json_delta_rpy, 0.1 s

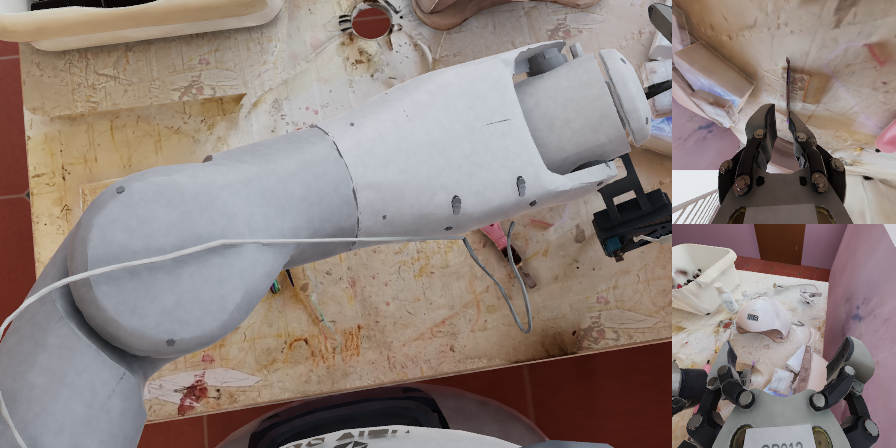R 455 -344 194, 93 25 -29, 26 -97 -1, 126. L 392 -252 30, 23 -29 -93, -17 93 -33, 14. Camera 143 -20 859, 23 2 -97, -15 -99 -6

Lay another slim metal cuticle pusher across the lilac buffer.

{"left": {"position": {"x": -0.3, "y": 0.3, "z": -0.9}}}
